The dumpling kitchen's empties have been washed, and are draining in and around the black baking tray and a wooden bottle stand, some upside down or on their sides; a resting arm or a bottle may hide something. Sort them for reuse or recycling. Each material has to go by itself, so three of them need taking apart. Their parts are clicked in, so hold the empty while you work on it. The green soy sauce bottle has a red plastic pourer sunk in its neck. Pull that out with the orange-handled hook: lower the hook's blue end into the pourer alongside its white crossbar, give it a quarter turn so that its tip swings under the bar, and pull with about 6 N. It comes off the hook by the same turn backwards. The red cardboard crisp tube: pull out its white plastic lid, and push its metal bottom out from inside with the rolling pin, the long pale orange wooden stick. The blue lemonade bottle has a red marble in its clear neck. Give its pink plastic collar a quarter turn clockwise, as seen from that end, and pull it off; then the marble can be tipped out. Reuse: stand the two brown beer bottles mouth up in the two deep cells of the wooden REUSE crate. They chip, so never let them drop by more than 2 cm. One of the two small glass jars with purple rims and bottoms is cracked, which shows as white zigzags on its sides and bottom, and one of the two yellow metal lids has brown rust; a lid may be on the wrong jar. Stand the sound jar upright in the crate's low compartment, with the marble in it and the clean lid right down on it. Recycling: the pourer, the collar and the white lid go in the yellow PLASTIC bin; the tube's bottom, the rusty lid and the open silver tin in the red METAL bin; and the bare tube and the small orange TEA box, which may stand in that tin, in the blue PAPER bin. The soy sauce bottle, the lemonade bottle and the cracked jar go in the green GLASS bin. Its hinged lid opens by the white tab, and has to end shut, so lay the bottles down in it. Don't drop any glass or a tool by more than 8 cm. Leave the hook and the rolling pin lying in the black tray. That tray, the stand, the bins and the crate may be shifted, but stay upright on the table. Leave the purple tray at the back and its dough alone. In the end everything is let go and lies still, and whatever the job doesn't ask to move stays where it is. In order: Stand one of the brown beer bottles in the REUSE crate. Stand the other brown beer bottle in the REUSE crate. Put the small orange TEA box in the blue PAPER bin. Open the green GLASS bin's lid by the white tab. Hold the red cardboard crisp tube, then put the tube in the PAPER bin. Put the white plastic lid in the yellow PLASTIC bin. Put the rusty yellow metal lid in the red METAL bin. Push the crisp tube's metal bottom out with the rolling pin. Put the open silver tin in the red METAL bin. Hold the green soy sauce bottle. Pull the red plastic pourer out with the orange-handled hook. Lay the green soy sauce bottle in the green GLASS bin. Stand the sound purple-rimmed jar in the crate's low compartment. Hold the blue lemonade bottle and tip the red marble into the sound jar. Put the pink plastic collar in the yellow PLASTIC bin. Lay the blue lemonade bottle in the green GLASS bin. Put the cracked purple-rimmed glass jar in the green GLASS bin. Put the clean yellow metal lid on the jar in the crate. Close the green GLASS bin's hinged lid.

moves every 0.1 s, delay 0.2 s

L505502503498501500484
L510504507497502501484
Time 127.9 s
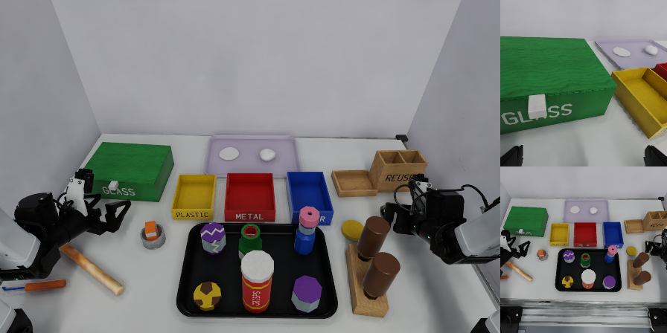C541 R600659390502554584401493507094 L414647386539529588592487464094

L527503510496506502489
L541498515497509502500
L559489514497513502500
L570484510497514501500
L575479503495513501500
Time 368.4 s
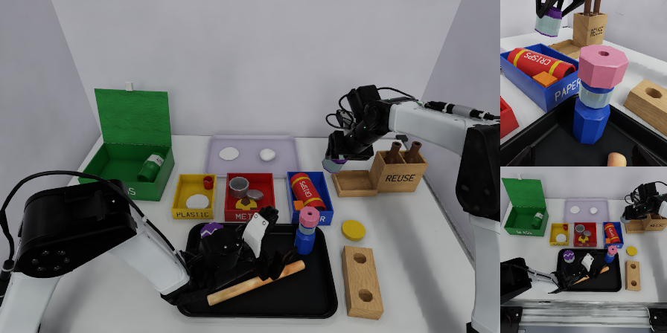C541 R563639423483587546401487490056 L520649359577524559562494422075

R524525489489501490490 L509514505499499503500
R511521486491499493490 L505510503498500500500
R505512487494498495490 L502510501
R505508487494498496490 L501510501
R506508487494498495490 L501510502
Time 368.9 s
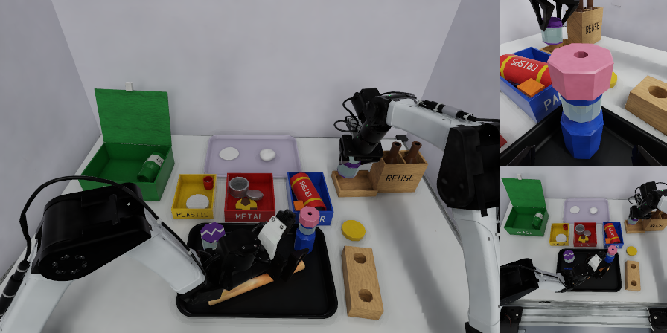C541 R574647426495593537400496497056 L526651360576525560562501421075

R506508487494498495490 L501510502
R505508487494498496490 L501510502
R506508487494499496490 L501510502
R506508487494499496490 L501508502
R505508488495499496490 L501503501
R504506491496500497490 L501498501
R502503495 L501497500
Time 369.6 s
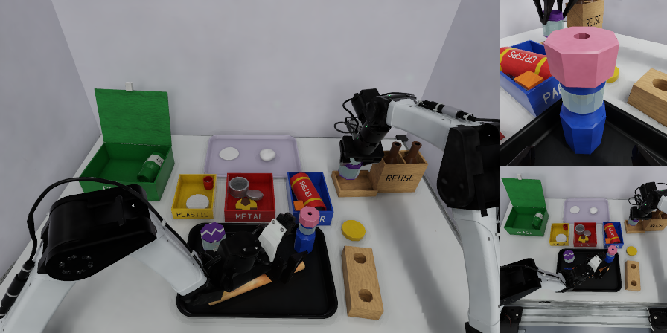C541 R575648425496594535400498496056 L526654360575527560562502421075

L501497500
R500498501 L501498500
R499498502 L501498500
R499498503
R499498503
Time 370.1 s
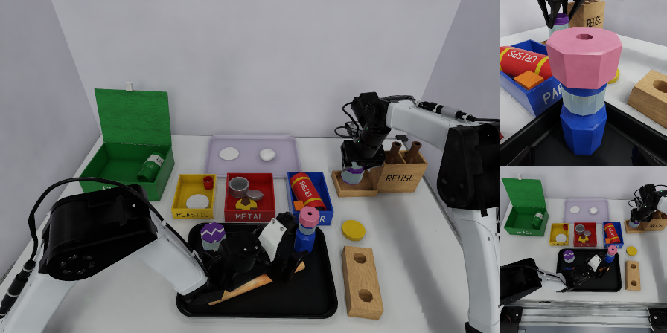C541 R576650422499595531400500496056 L526654360575527560562500422075

R499498502
R499498502
R499498502
R499498502
R499498502
R498495502500500501490 L505503501500501501500
R496492502498500502490 L509506502499503502500
R496503505 L517509508499503502500
R496517505500500502490 L521513514499503503500
R497527499 L519515516499502504500
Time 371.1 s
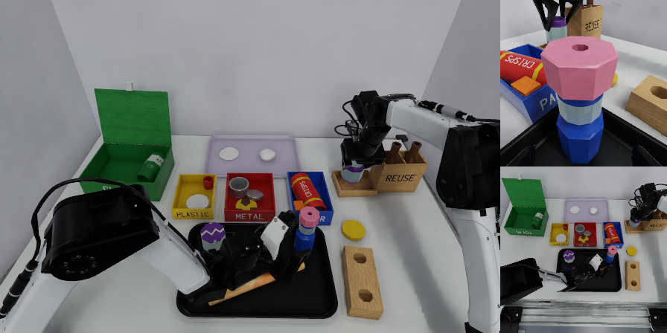C541 R575648424499595532400500496056 L528652361577525559561499421075

R498529496497500501490 L515517514499501505500
R498522497 L509515509499501505500
R497516499 L507512506499500505500
R498512498 L502510504499499505500
R498510496498500502490 L498509504500498505500
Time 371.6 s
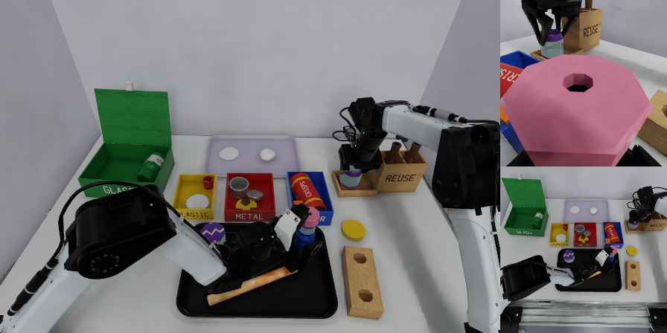C541 R575654424499595531400500496056 L536654367578523558560498420075

R498506497 L496510503500498505500
R497505498 L495510503500498505500
R497505498 L496510502500499505500
R497505498 L496510502500499505500
R498505498 L496510502500499505500
R499504498 L496510502500499505500
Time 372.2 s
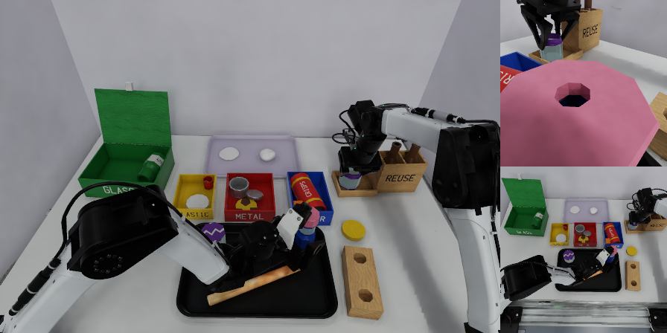C541 R575656423499595530400500496056 L537654367578523558560498420075

R499504498 L496509502500499504460
R500504498 L497507501500499503460
R500503499 L498505501500499502460
L499504500499500501460
L499504500499500501460
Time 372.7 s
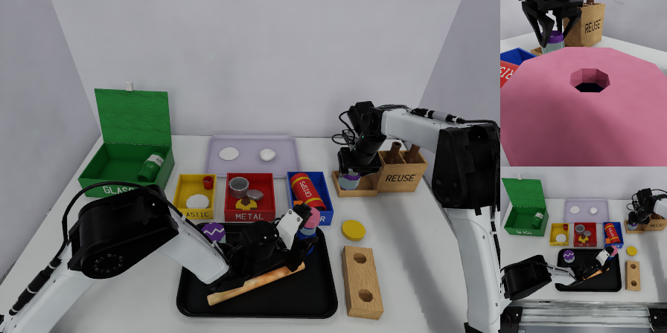C541 R575657423498595530400499496056 L536655368577525559561500421044

L499504500500500501460
L499505499499500502490
L498506499
L498497499
L498487499
L498481499
L498476499
L499477500
L500477500
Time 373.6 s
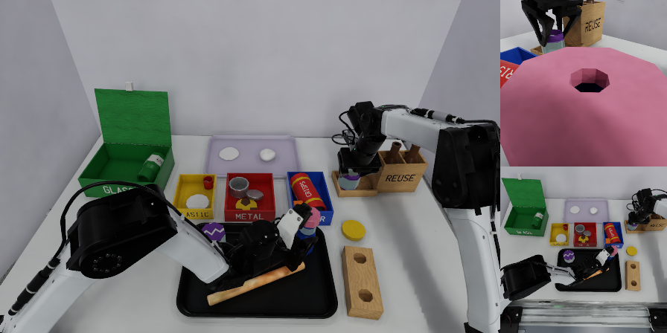C541 R575657423498595530400499496056 L536655368576527559561500421044

L501477500501500497490
L501477500502500496490
L501477500502500496490
L501478501502500496490
L501478501502500495490
